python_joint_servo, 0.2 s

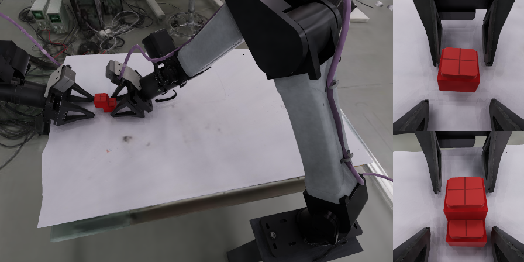R joints 30 135 79 5 -51 -39, 378 55 14, -3 87 -49, 100 0 -7, 54. L joints -6 131 74 -24 62 76, 382 121 14, -2 -89 -46, -100 -1 7, 53. Camera -24 -23 460, 53 -21 -82, -22 -97 11
right.servo_j([0.522, 2.359, 1.383, 0.092, -0.882, -0.682])
right.gripper.move(0.054)
left.servo_j([-0.101, 2.282, 1.287, -0.423, 1.087, 1.320])
left.gripper.move(0.053)

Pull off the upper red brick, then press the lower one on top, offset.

right.servo_j([0.489, 2.294, 1.353, 0.043, -0.884, -0.726])
left.servo_j([-0.068, 2.243, 1.327, -0.550, 1.142, 1.425])
left.gripper.move(0.054)
